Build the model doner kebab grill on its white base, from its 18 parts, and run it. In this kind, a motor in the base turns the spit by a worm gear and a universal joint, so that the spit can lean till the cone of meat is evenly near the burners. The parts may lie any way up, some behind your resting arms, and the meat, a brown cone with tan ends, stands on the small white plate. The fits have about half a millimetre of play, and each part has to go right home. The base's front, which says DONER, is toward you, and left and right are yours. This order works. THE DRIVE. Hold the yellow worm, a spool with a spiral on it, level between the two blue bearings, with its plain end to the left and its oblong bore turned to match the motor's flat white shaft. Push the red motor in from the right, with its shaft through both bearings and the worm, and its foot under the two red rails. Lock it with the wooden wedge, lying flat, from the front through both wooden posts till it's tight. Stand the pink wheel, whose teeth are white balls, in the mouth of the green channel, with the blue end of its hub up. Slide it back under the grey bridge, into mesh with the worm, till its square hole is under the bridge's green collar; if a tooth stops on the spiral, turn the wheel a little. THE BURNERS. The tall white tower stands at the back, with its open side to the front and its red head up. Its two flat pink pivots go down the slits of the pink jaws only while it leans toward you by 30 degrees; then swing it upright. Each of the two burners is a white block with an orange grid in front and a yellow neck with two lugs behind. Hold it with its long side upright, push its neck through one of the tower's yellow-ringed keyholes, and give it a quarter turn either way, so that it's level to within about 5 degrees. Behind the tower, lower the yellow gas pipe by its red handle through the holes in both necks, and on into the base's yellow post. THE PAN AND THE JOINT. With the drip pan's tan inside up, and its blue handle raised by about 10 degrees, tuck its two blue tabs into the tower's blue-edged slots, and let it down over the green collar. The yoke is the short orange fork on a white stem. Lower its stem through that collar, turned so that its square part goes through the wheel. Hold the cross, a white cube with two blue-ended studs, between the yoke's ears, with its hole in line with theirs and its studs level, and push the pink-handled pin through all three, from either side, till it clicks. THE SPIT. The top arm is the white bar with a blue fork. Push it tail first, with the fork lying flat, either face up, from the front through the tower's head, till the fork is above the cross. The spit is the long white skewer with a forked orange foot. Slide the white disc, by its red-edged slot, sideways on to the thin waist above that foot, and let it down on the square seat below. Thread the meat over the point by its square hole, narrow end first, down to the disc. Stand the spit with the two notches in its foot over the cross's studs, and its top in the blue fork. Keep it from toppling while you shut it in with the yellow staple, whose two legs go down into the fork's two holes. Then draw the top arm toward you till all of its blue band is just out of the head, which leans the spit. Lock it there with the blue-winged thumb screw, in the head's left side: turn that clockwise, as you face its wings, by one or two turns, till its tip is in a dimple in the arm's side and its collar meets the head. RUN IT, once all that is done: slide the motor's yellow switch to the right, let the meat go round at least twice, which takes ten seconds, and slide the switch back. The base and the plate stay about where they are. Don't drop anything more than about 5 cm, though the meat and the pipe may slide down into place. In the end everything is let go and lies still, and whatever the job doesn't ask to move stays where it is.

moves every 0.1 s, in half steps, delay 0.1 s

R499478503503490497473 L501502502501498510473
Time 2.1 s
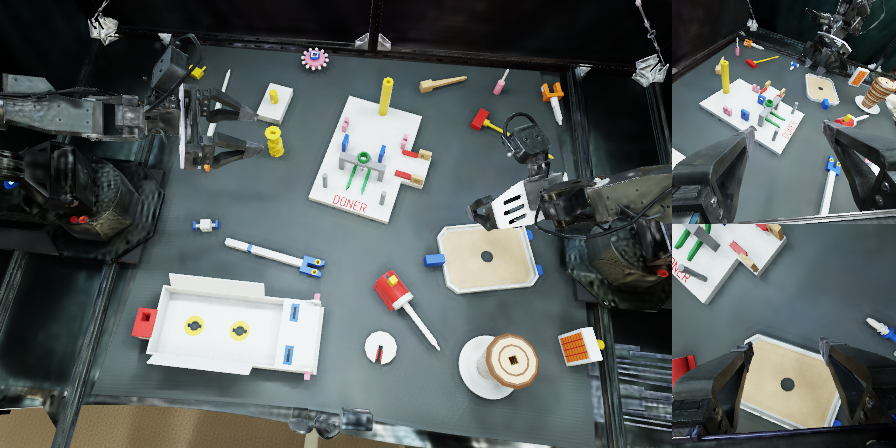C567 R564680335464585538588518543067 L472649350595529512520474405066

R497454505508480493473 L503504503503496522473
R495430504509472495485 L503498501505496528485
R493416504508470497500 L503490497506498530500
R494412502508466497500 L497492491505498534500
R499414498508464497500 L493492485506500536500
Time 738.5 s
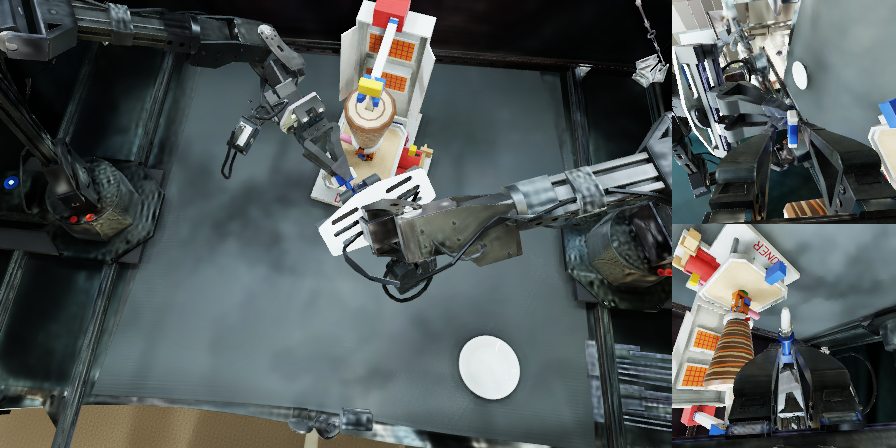C567 R506650326477579557414511450007 L504648328551537422490592538023

hold
hold
L501500502501500502477
L501500502501500502477
L500498500500500500490
L500498500500500500492
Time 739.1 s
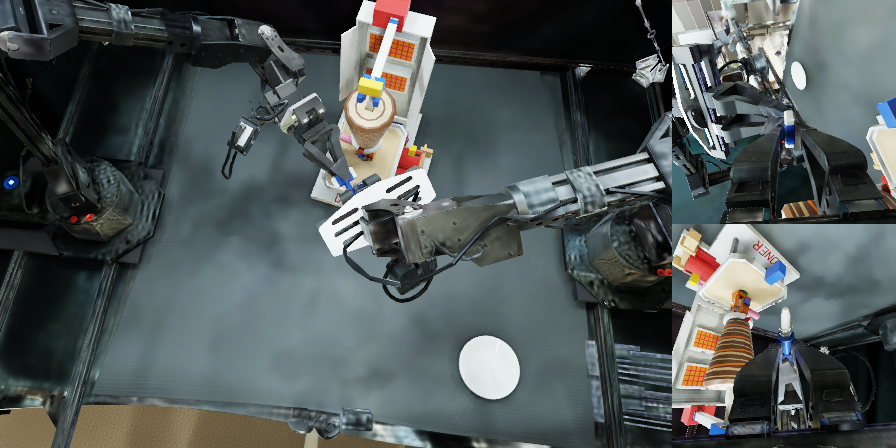C567 R506650326477579557414511450007 L504649328551538423490592538009

L501498502500500500492
L499498498500500500492
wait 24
R500500500500500500514
R500498500500500500514
R502500499500500500510
L501502502
L501502502
L498504501
hold
hold
hold
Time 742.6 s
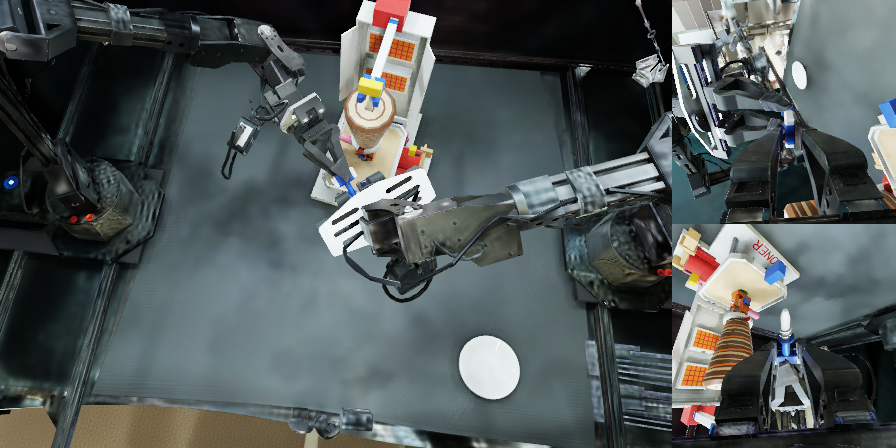C567 R506650326477579557414511450019 L504648328551538423490592538009

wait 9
R505478490499500503500
R511458482497500503500
R512448473
R507450464
R504464469
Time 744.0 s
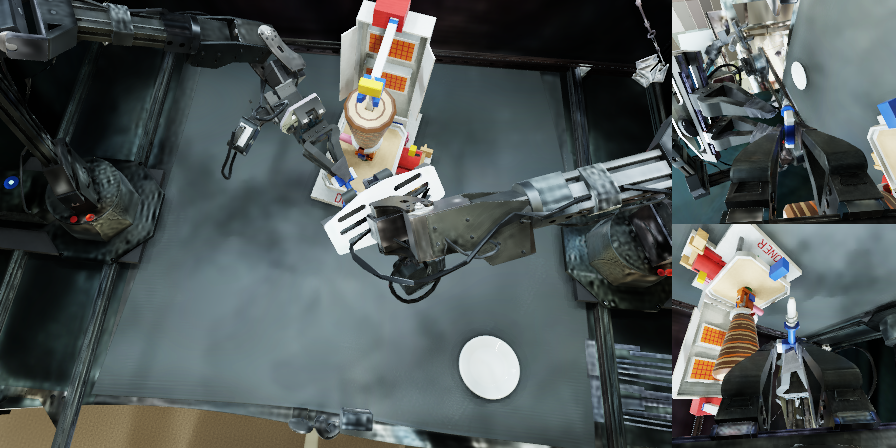C567 R508645325477579557413510451019 L504648328551538423490592539009

R502478474500498500500
R499484479
R498486482
R495488485502498499500
R496492487
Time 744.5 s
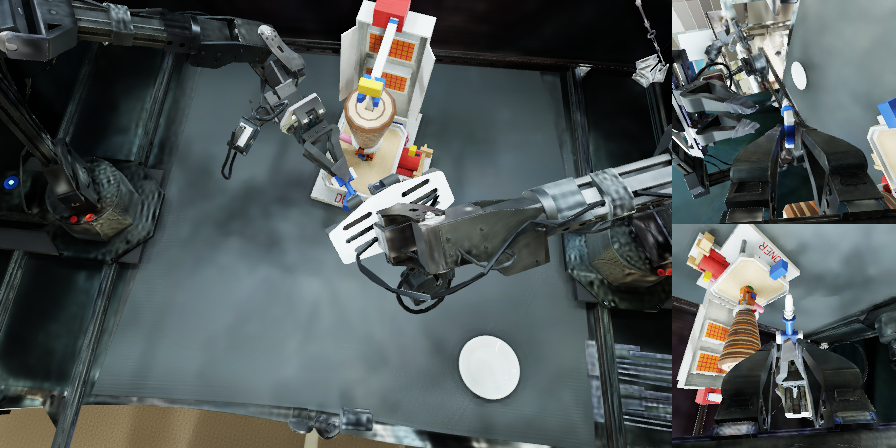C567 R509642321477579557414511451019 L504648328551538423490592539009

R495496491
R494498494
R494500494
R493500492
R494504494
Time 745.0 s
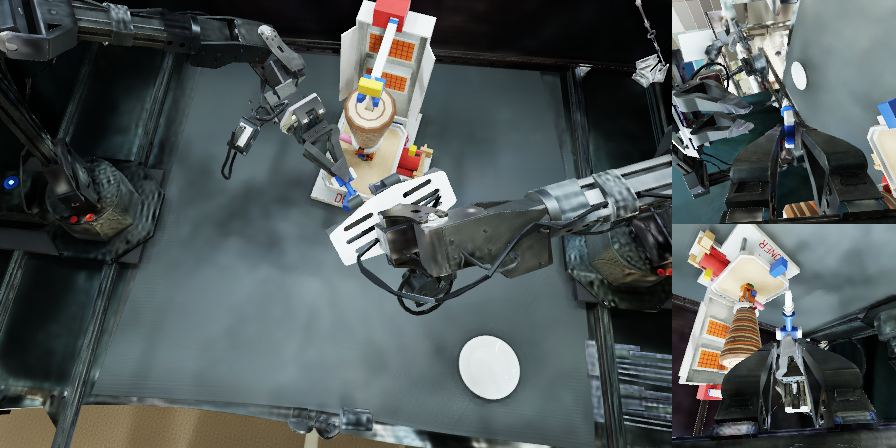C567 R509640320477579557414511451019 L504648328550538422490592538009

R497506497
R497506499
hold
hold
hold
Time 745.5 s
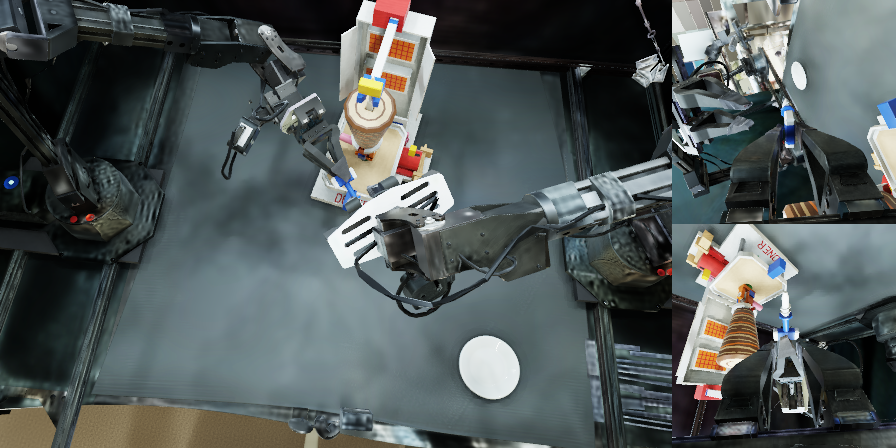C567 R509641320477579557414511450019 L504648328550538422490592538009

hold
R508496504496506506500 L495474510499496496492
R516494509491514511500 L489444523501490489492
R519492513490516514500 L487438525500488487492
R525488517490518514500 L482432529499486485492
R528486520487522517500 L477426527499486485492
R532486525487524517500 L476422529499484485492
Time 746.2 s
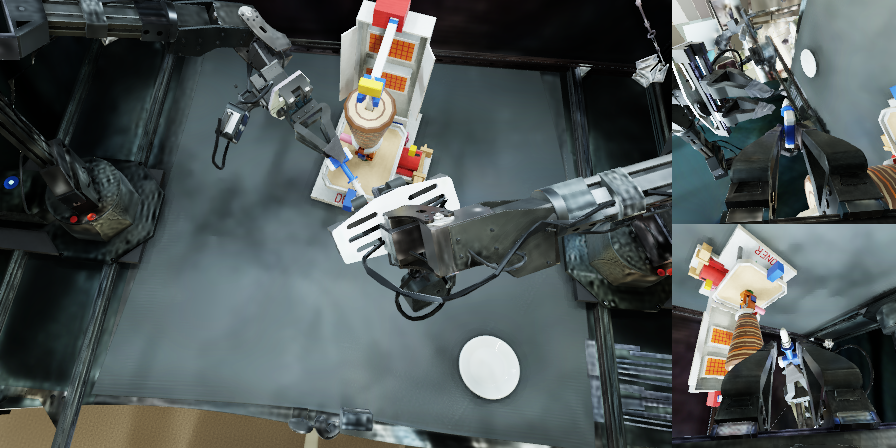C567 R511640320476580555410502457019 L502638332558534426496592539009

R532486527487524517500 L472422528499484484492
R534488525487524517500 L467424526501484483492
R533490523487524517500 L464422525500484481492
R526492521491518511500 L477446518498488488492
R525492519491518511500 L475450519499488490492
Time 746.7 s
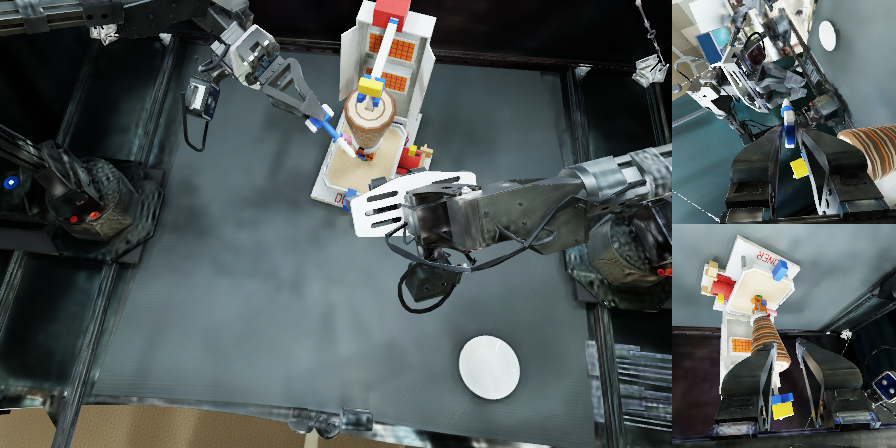C567 R515638323474581552405488472019 L496622337569526433504592540009

R527494518488520515500 L468444519498486488492
R530494521486524515500 L462430525497482484492
R523494520489518512500 L473452520498486488492
R527496518489520512500 L484468539490484495492
R534496518486524515500 L492474564482478497492
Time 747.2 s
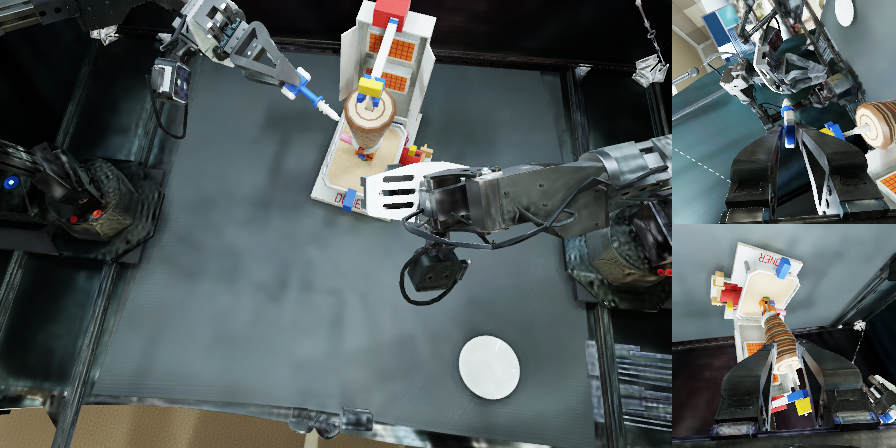C567 R519637325474583550404478485019 L490610340577519439510591540009

R534496518486524515500 L492476570482478497492
R532494521486526515500 L504494575479478501492
R532498519486526515500 L513510576474482504492
R534500518484526516500 L519522582471482508492
R526500515489518512500 L513516559481488506492
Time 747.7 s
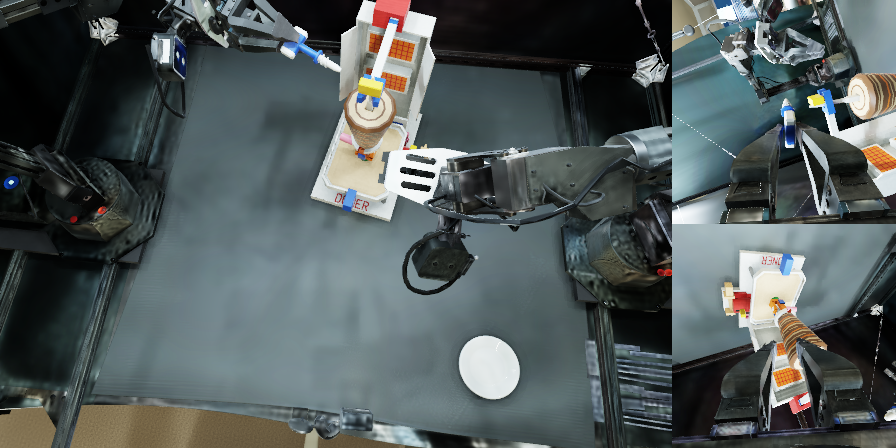C567 R525636327472584546406467503019 L490608355585511448505596528009

R523502513489518512500 L512514561482488504492
R528502514487522513500 L512516568479486505492
R530504515485524513500 L514520586475482506492
R523504513491518509500 L511512564482488504492
R525504513491520509500 L508514563482488502492
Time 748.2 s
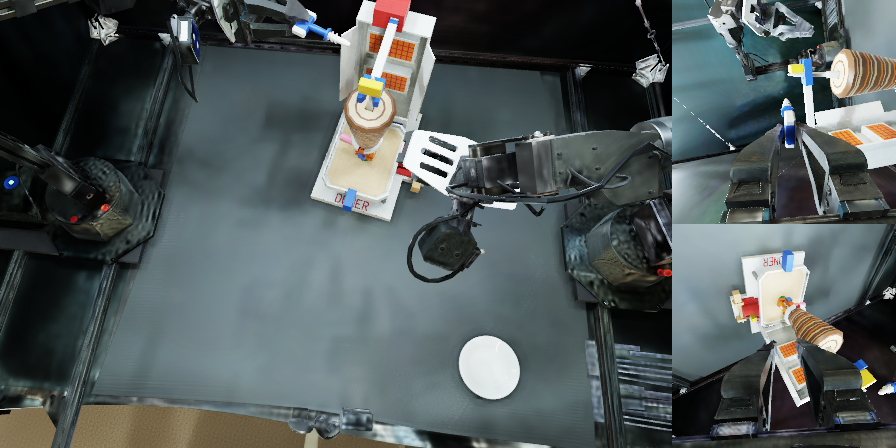C567 R529636328470585544410460518019 L492614368589508455498599513009

R527504512487522513500 L509518571480486503492
R532504515484526516500 L509522583476484504492
R523504513489518510500 L506512561484488501492
R525506511489520510500 L501514559485488501492
R528508509487524511500 L501520567481486500492
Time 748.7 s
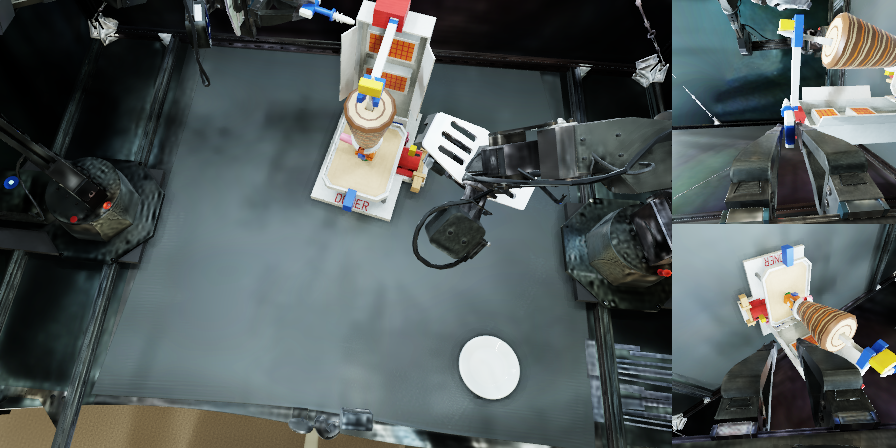C567 R533635330469585542417454532019 L493619381592504462495600498009

R531508511485526513500 L498524577479486501492
R536508513482530516500 L519516557483488499492
R540510512479534520500 L541510535487490500492
R542512511477538520500 L537502515492494501492
R544514511477538520500 L522496503
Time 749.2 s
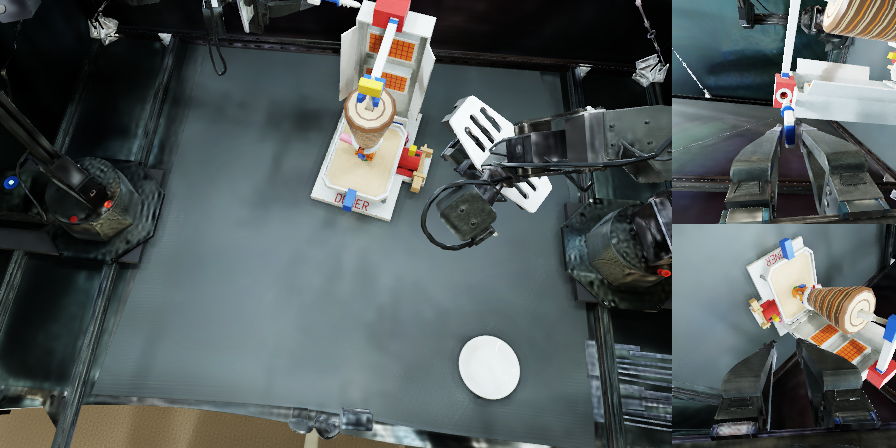C567 R540636331467586538432450553019 L496625392595501470495599486009

R543514509477538520500 L509492501
R542516507477538518500 L505492503
R540518508477538518500 L503492503
R542520507477540518500 L503492503
R540522506477538518500 L503494501
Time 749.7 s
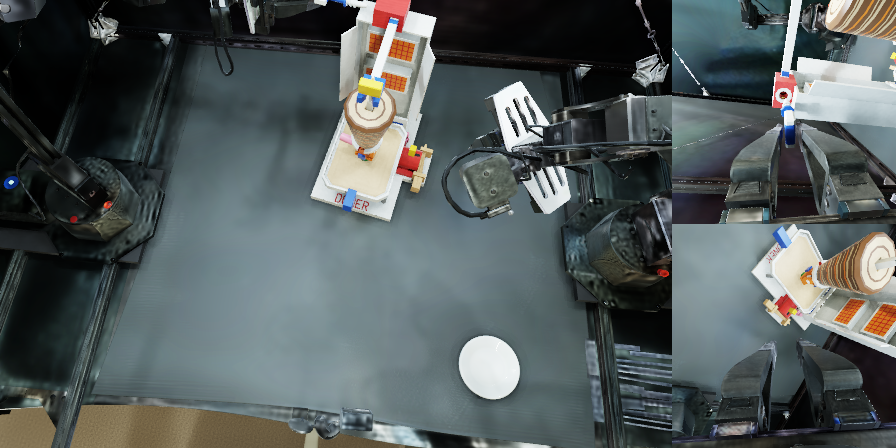C567 R548637332463587534457452577019 L498625393596501471495599484009

R539522504476538516500 L504496499
R537524504476538516500
R537524502474538517500
R536526501474538517500
R536528501473538515500
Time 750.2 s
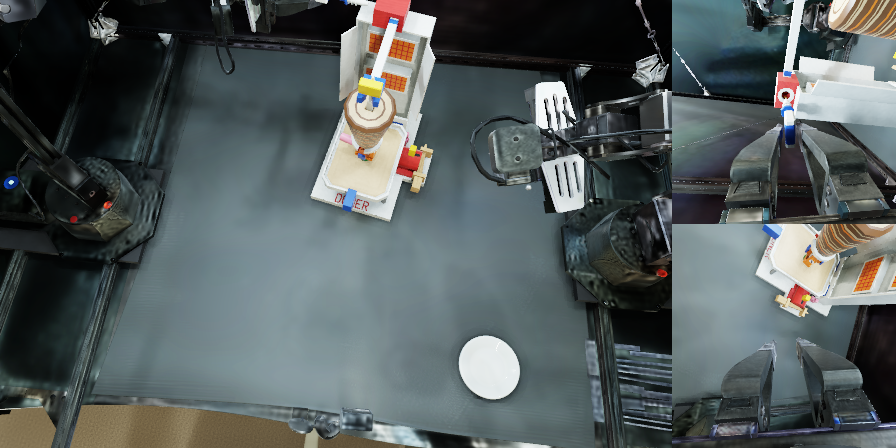C567 R556639332459586530487462592019 L498624393596501471495599485009

R534526499476538516500
R534528499475538515500
R531530498475538515500
R529530499475536515500
R519526500482524508500
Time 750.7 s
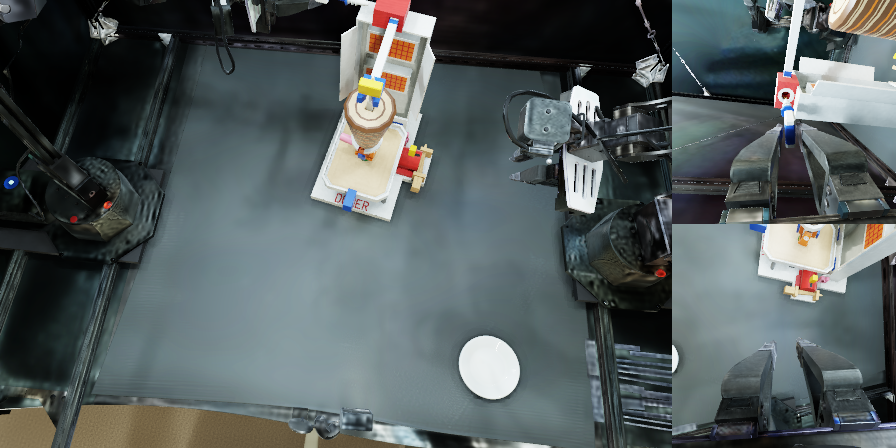C567 R563642331455585526517479596019 L498624393596501471495599484009

R516524499485520505500
R515524501485522505500
R515524499485520507500
R511522501489516504500
R511522501489516504500
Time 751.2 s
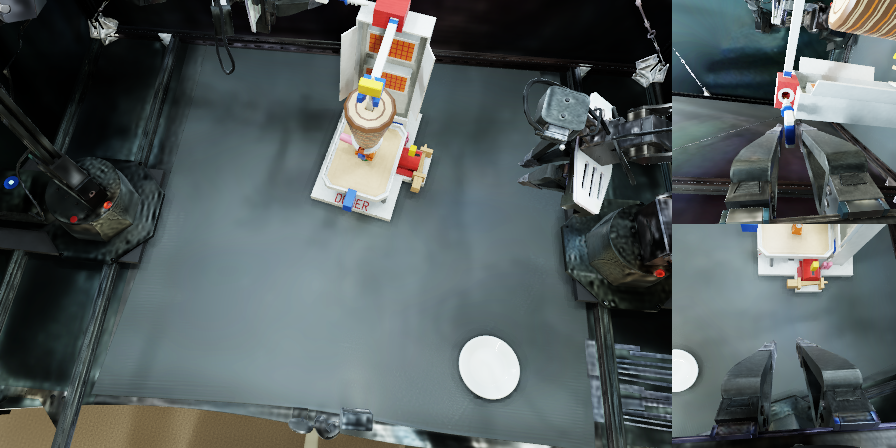C567 R566644331452585524531491595019 L498624393596501471495599484009

R511522501489518504500
R511522501489518504500
R509522501488514502500
R507520502491510499500
R503516503496508499500
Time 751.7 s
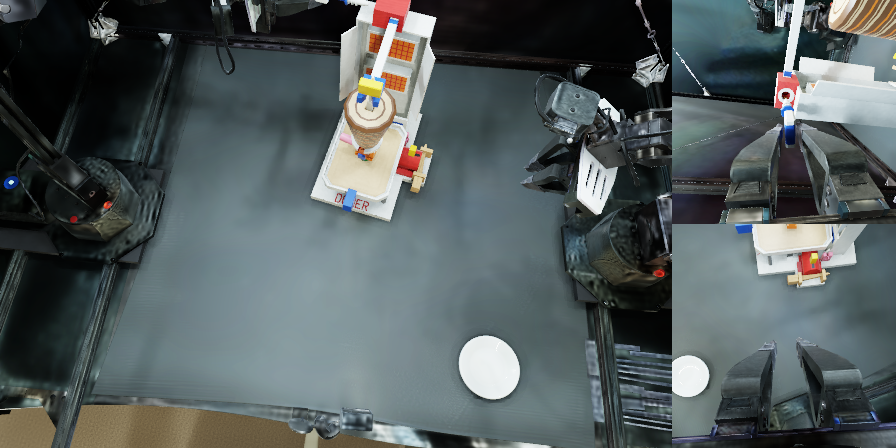C567 R568646330451584523539498592019 L498624393596501471495599484009

R503516501497504497500
R500516500
R500516500
R500516500
R500512500
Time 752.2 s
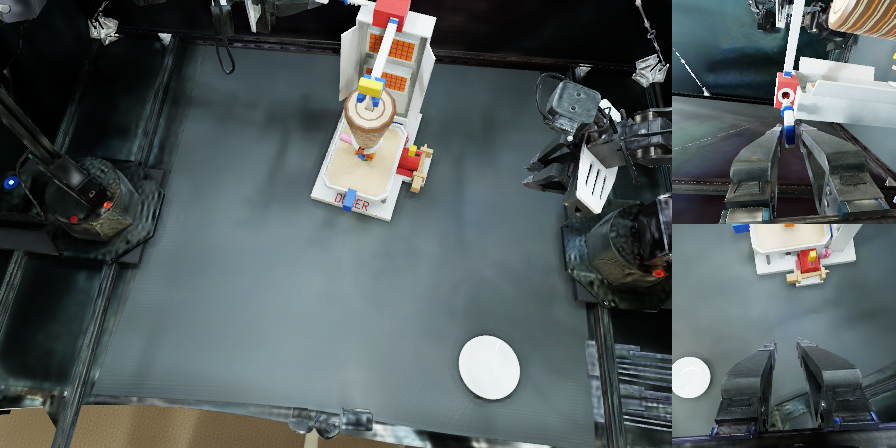C567 R569647331451584523541499591019 L498624393596501471495599484009

R501508502
R501506502
hold
hold
hold
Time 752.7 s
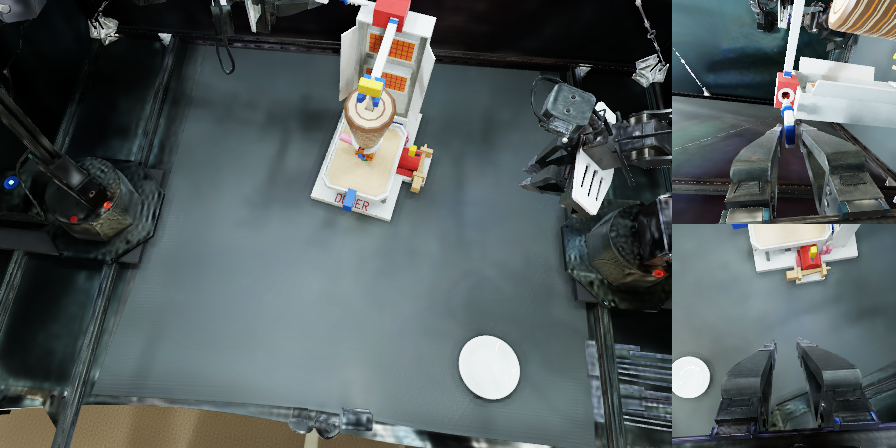C567 R569648331452585522542499591019 L498624393596501471495599484009

hold
L502502499
L508502497
L511500496
L513500496
L511500494
L506500498
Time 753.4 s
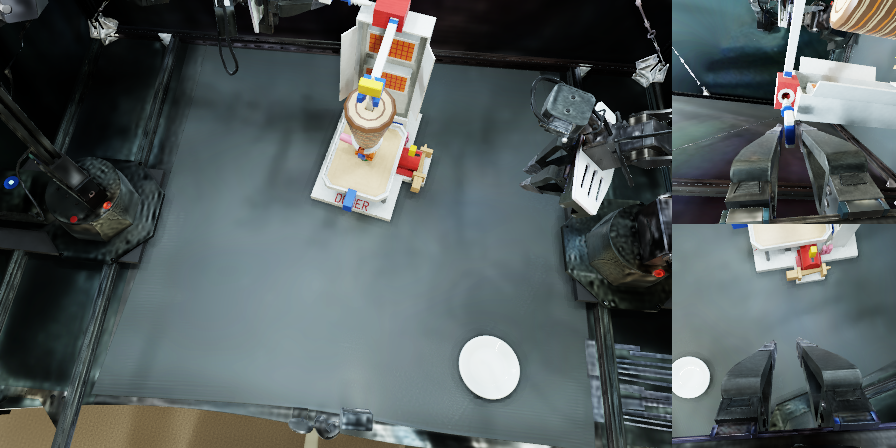C567 R569648331452585522542499591019 L499624392596501471495599484009

hold
hold
L501504497
L503500497
L502500499
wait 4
L501500497
L505500496
L507500496
L511500494
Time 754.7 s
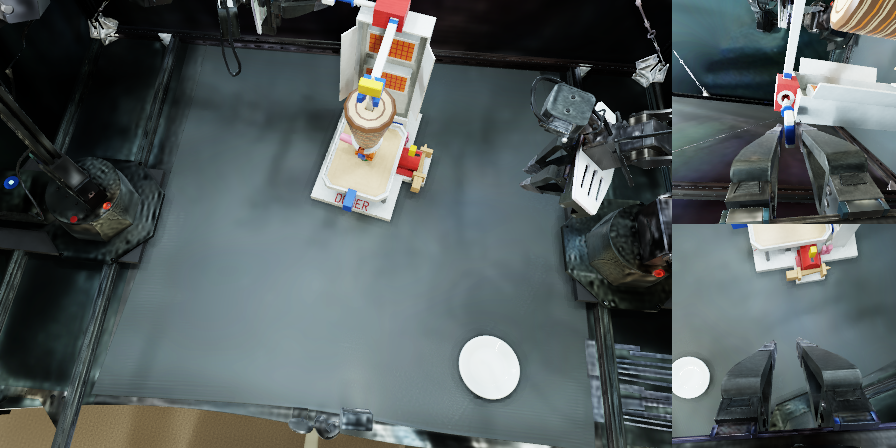C567 R569648331452585523542499591019 L501624392596501471495599484009

L509502497
L510498499
L510498499
L510498499
L509498497
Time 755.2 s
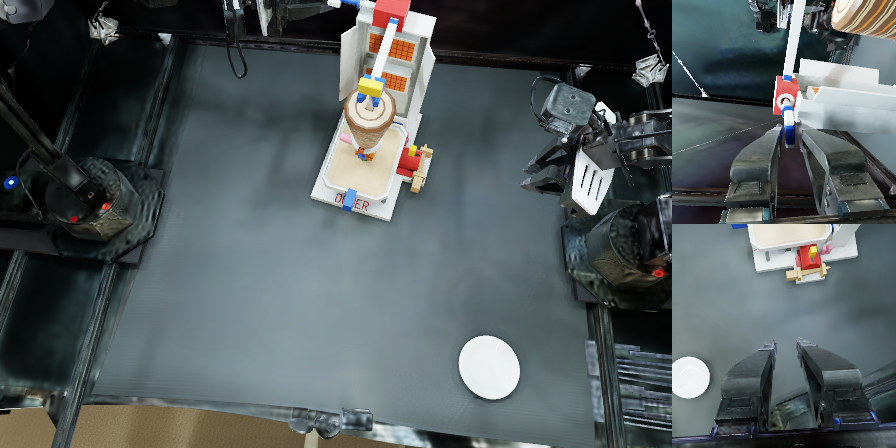C567 R569648331452585523542499591019 L503624391596501471495599484009

L512498498
L510498499
L509498497
L506498498
L506498498
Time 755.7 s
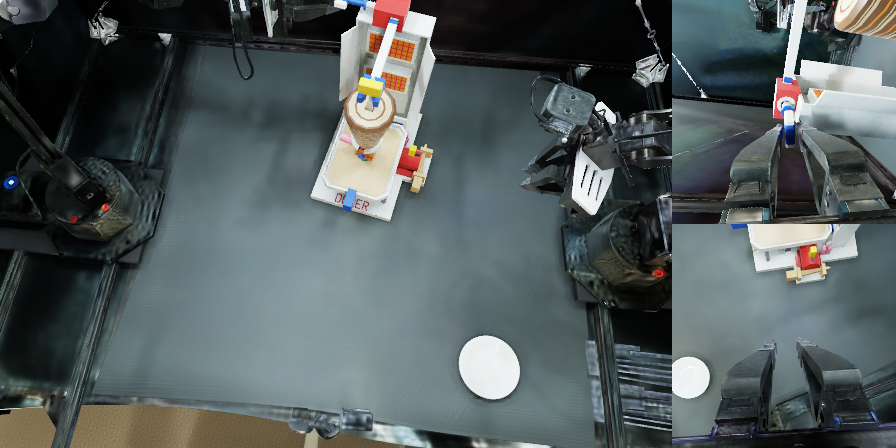C567 R569648331452585523542499591019 L505624390596501471495599484009

L506498500
L506498498
L506498498
L505500496
L507500496
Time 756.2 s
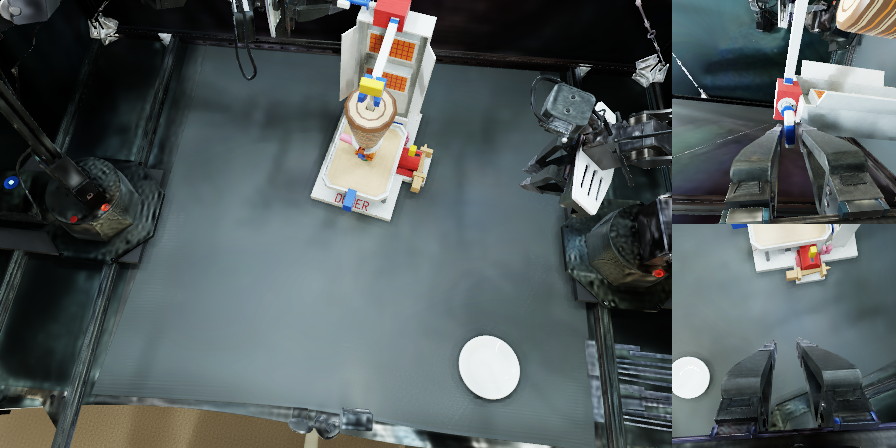C567 R569648331452585523542499591019 L506624390596501471495599484009

L506498500
L506500500
L504498499
L503500497
hold
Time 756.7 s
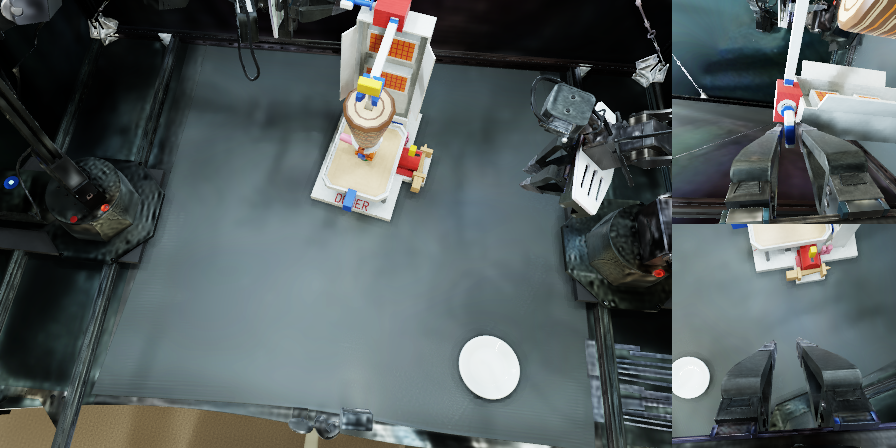C567 R569648331452585523542499591019 L507624390596500471495599484009

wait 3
L500500500
hold
hold
L496500501
L494500502
L496500499
L494502502540500489492
L496500499582500475492
L496500501605498467492
L496502501607498466492
L496502499607500466492
L496502501604500465492
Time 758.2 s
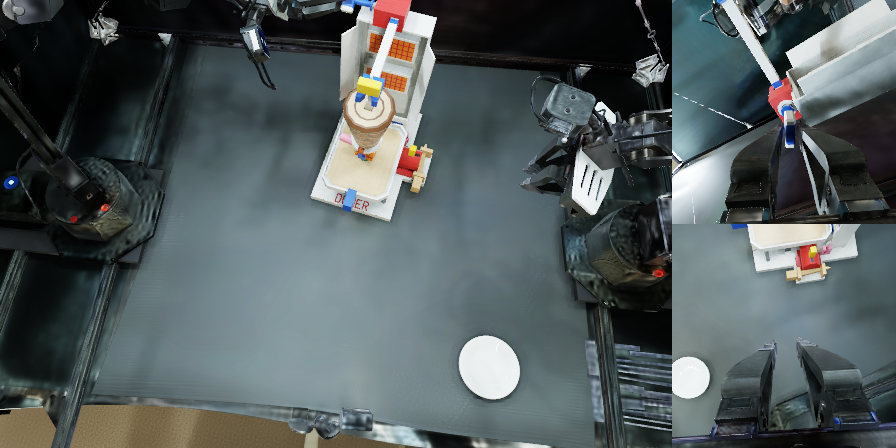C567 R569648331452585523542499591019 L507624390596501471515584553009

L497504503604500465492
L496502501607500466492
L497500503609498466492
L497502503609498466492
L496502506609498466492
